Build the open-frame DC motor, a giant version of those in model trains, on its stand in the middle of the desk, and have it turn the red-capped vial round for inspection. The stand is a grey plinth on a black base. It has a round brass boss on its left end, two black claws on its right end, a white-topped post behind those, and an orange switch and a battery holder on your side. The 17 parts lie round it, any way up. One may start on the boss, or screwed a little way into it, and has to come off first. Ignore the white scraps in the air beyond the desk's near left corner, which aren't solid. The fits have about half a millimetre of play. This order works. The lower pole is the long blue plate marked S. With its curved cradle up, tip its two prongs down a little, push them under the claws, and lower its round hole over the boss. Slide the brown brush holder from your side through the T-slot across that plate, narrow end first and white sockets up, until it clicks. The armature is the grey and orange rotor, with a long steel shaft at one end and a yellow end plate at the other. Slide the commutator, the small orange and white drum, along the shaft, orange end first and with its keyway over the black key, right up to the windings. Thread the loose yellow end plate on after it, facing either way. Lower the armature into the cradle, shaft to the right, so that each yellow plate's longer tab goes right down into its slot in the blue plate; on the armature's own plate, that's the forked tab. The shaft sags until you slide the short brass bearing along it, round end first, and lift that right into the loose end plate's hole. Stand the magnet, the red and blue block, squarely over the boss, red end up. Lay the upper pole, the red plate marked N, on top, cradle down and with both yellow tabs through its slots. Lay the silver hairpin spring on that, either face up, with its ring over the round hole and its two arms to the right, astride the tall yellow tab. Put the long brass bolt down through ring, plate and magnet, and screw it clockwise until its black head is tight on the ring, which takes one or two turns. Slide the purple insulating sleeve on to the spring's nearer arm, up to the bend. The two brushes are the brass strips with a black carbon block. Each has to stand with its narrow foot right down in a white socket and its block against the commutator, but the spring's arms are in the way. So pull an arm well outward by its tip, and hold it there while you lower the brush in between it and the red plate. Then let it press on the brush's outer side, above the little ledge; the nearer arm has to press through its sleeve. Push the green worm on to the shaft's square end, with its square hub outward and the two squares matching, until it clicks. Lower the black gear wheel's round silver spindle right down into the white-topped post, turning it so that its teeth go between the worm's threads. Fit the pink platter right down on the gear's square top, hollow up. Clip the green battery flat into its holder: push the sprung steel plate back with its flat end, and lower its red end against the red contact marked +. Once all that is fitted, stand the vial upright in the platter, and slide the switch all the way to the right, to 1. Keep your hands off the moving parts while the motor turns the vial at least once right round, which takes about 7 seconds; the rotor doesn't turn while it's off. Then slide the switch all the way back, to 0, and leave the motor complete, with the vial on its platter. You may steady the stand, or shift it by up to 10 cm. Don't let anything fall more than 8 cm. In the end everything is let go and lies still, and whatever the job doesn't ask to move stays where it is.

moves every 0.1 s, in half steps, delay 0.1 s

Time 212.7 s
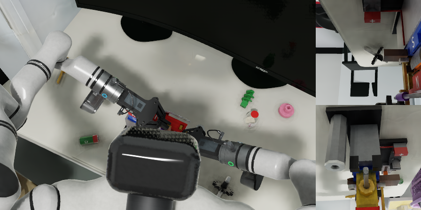C564 R509704320423550541453499412012e578670234 L507698325581535454549501587004e422652317

R507502505
R505500503
R505502503
R502502502
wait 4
L498502500500500500514
L498502500500500500509
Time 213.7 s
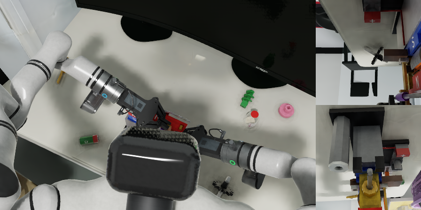C564 R509704321424550541452499412012e578670234 L507698325582535454549500587005e422652317

L498500498500500500506
L502494498
L500496500
hold
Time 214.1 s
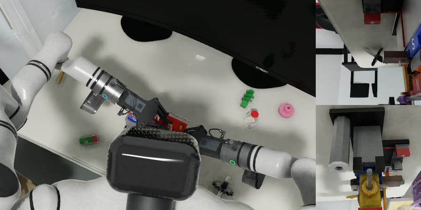C564 R509704321424550541452500412012e578669234 L507699325581535454549500587013e422652317

hold
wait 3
R520486490 L487494507
R541474479 L474488514
R558478506 L448476533501498504500
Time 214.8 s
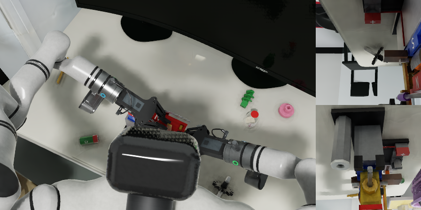C564 R513701319424549542452500412012e581668235 L505697326582535454549500587013e420650318

R563484538 L426466548499496506500
R544492556 L415470563495480524500
R520502557 L415476565490468541500
R505502534 L406490571493458544500
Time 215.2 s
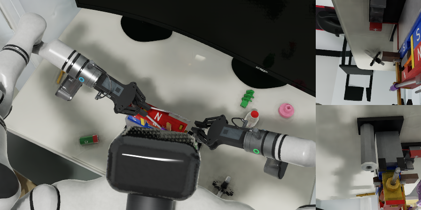C564 R523700329424550541452499412012e587666240 L490691336580545461537513592013e412643318

R500498510 L405500573493454546500
L404510571493450544500
L406512571494450542500e444464469
L404522567496446540500e452472465
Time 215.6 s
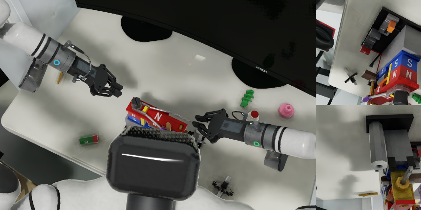C564 R523700330424550541452500412012e587666243 L471691350572568484498525597013e397633313

L409526566497446535500
L408532566499444533500
L408536566500442531500
L407542564503440526500
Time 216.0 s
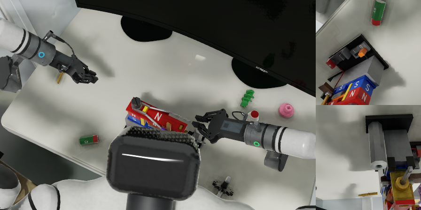C564 R523700330424550541452500412012e587666243 L454697363555583509453522586013e390628307

L408548566505440525500
L409556564507440523500
L413558565510440518500e492520483
L417568562513442516500e499536484
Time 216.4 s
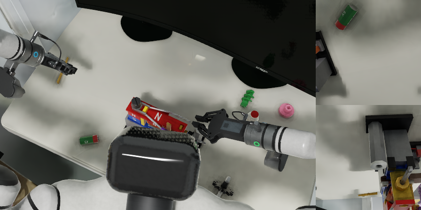C564 R523700330424550541452500412012e588666243 L435708377532589532417509555013e387628303

L424578559515444513500
L439580549512458508500
L451578547511472504500
L473562528504486501500
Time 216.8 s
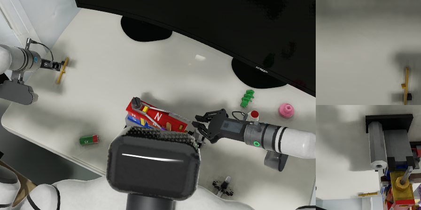C564 R523700330424550541452500412012e588666243 L420723389512587548403499526013e388635302

L495544513
L504520509
L507508503
L506502501
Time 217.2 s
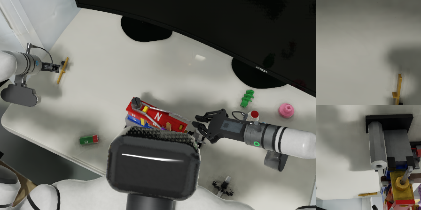C564 R523700330424550541452500412012e588666243 L419729390512587548403499525013e391640303

hold
hold
L500520488
L495538477
L495532477
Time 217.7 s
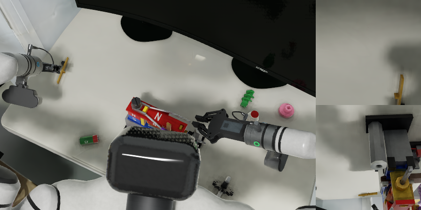C564 R523700330424550541452500412012e588666243 L419732388512587548403499525013e391641302

L498528482
L497528484
L496532478
L496526493
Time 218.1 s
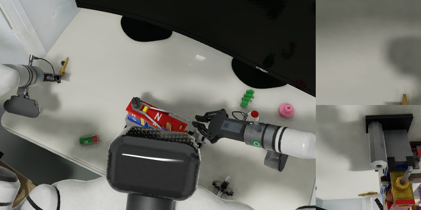C564 R523700330424550541452500412012e588666243 L418738385512587548403499525013e391644299

L500524502
L503520504
L507510503
L505510503
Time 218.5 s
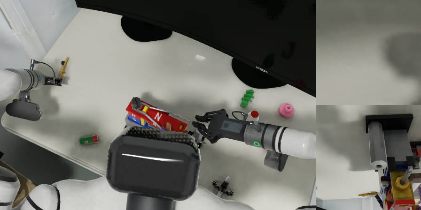C564 R523700330424550541452500412012e588666243 L418741385512587548403499525013e393646300

L504512507
L504512507
L506512507
L505508503
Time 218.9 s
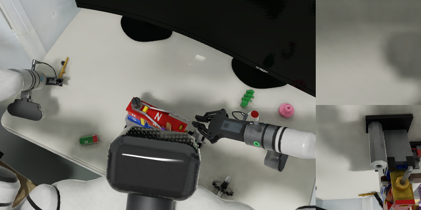C564 R523700330424550541452500412012e588666243 L418744387511587548403499525013e394647301

L504504501
hold
hold
hold
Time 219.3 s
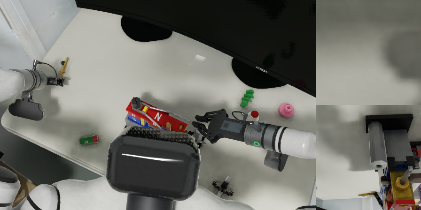C564 R523700330424550541452500412012e588666243 L418744387512587548403500525013e395648301

L502500500502498500487
L500500500502498500487
L500502498500500500495
hold
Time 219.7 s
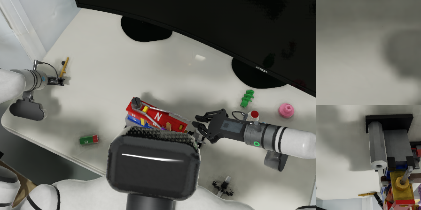C564 R523700330424550541452500412012e588666243 L419744387512586549403500524004e395648301

hold
hold
hold
hold
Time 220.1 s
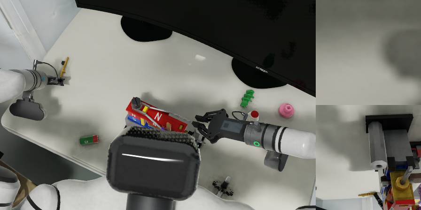C564 R523700330424550541452500412012e588666243 L419744387512586549403500524004e394648301

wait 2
L500488498
L500472498
L517442494500500498496
L537420490499498494496
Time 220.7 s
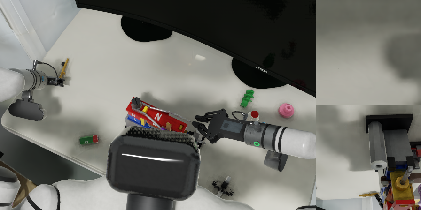C564 R523700330424550541452500412012e588666243 L421739385512588547403501523004e393645300

L563416479487488478496
L575420468474476463496
L593420464469474457497
L596422462467474460497
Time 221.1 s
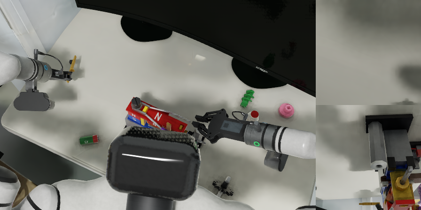C564 R523700330424550541452500412012e588666243 L436724377526590534404526506004e390639302

L598424461464474463497
L598426461462476463497
L601426463460476465497
L600428459459474470497
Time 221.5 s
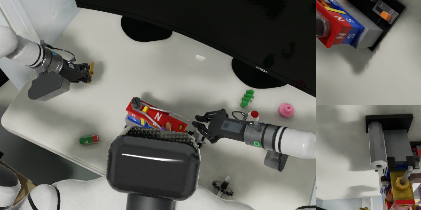C564 R523700330424550541452500412012e588666243 L455711367545588514415547475004e393635308

L606426460457476472497
L604428458454478473497e543504538
L606428460452480473497e549508539
L608434451450480476497
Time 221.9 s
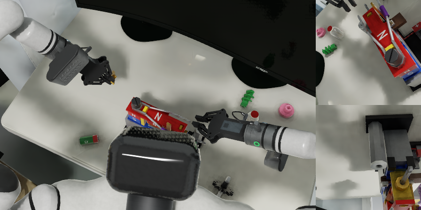C564 R523700330424550541452500412012e588666243 L474697357559580494432546443004e400634315

L609430453449482480497
L607430455445484481497
L609434453443484483497
L608438449442486486497
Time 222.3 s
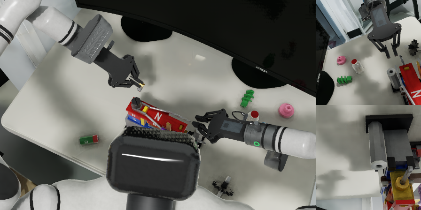C564 R523700330424550541452500412012e588666243 L495685347571565473447524419004e412634322

L602450452447490489497
L597462455451494492497
L567486470474498495497
L541504481
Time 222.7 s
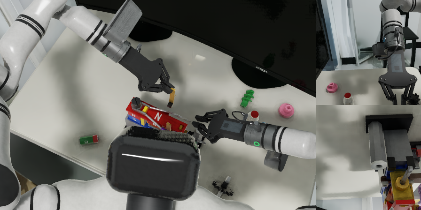C564 R523700330424550541452500412012e588666243 L512678338575551458452499412004e422636326

L518506496
L509500502
L505496505
L505496505
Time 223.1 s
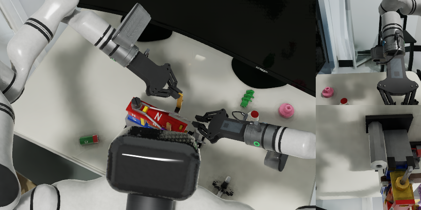C564 R523700330424550541452500412012e588666243 L513679337575551458452499412004e424637326

L505496505
L505496505
L503496504
L502496502
L502498502
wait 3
R489506506
R480512510
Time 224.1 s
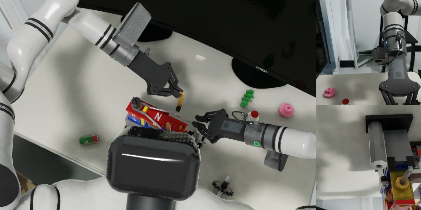C564 R522701330424550541452500412012e587667244 L514679338576550459453500412004e424637326

R476512513
R480510512
R480510512
R478512511
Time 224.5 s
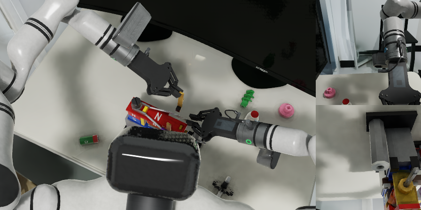C564 R518703333424550541452500412012e585668246 L514679338576550459453500412004e424637326

R489506517
R501500522
R503498516
R503498514
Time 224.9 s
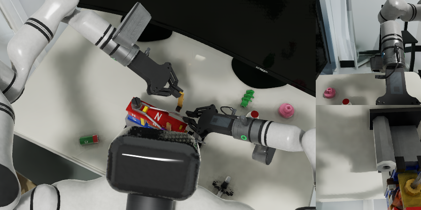C564 R517704336424550541452499412012e585669249 L514679338576550459453500412004e424637326

R503498516
R504498518
R502498510
R502498510
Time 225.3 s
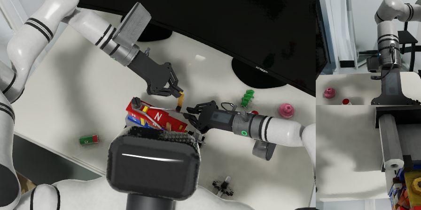C564 R518704338424550541452499412012e585668252 L514679338576550459453500412004e424637326

R502498512
R501498514
R501498514
R500498510
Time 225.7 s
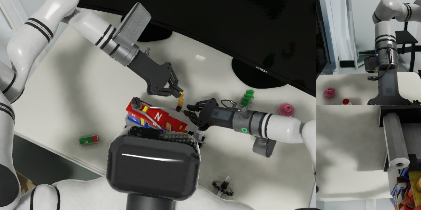C564 R518704340424550541452499412012e585668253 L514679338576550459453500412004e424637326

R501498506
hold
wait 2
L500518500
L498536500
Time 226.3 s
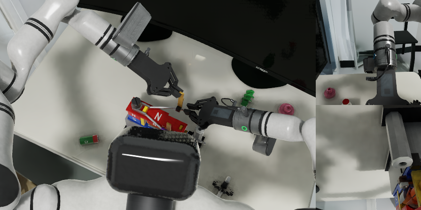C564 R518704341424550541453499412012e585668254 L514680338576550459453501412004e425638326

L496548499
L496546499
L498530498
L499524496
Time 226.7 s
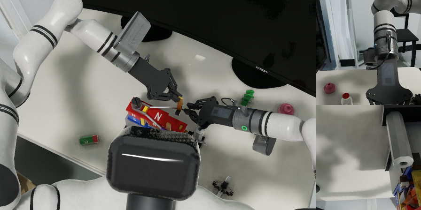C564 R518704341424550541452499412012e585668254 L514687338576550459453500412004e427640325

L498526498
L498522498
L497518496
L497518496
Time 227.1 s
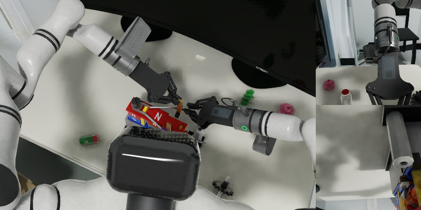C564 R518704341424550541452500412012e585668254 L514691338576550459453500412004e428642325

L497520496
L497516496
L494512493
L492512489
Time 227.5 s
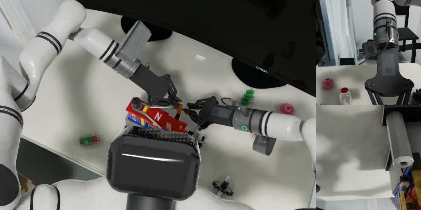C564 R518704341424550541452500412012e585668254 L514693338576550459453500412004e428643325

L492510491
L493506497
L496504499
L496504499
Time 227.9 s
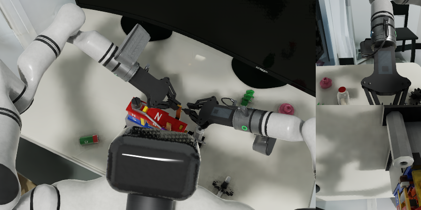C564 R518704341424550541452500412012e585668254 L513694337576550459452500412004e427644324

L496504501
L496502501
L496502499
hold
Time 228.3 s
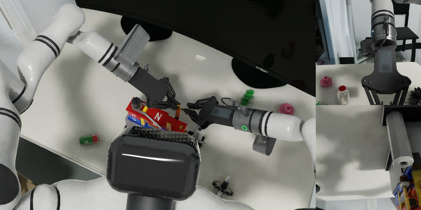C564 R518704341424550541452500412012e585668254 L513694337576550459453500412004e427644324

hold
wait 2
L500504500
L500506500
L500510500
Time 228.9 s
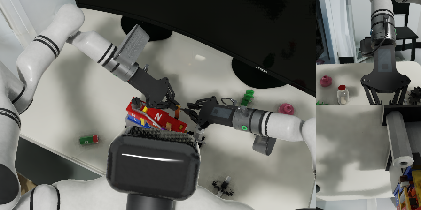C564 R518704341424550541452500412012e585668254 L513695337576551459453500412004e427644324

L502510498
L502512498
L502512500
L502514500
